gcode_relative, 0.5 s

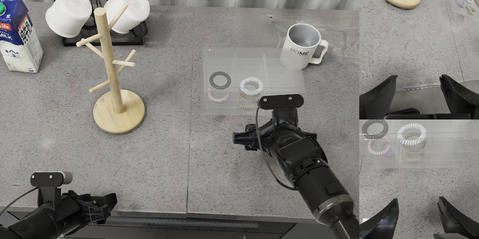R 370 -201 106, 64 4 -77, 4 -100 -1, 55. L 217 140 67, 60 -43 -67, -10 -87 48, 55. Camera -7 -33 793, 50 2 -87, 4 -100 0

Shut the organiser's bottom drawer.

M2
